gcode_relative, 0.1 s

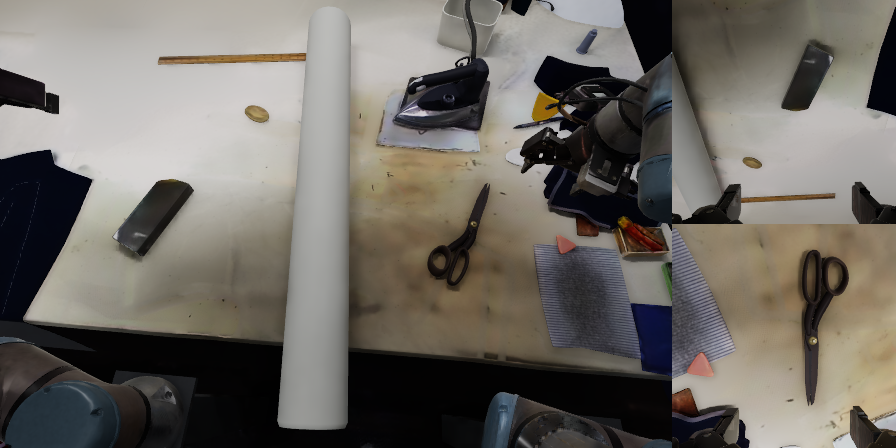R 455 -319 191, 16 9 -98, 37 92 14, 88. L 373 442 429, 48 -1 -88, 1 100 -1, 88. Camera 73 -1 773, 42 8 -90, 9 -99 -5

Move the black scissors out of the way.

T1 G91 G1 X-7.6 Y12.8 Z-18.7 A-0.6 B1.4 C-1.6 S87.6
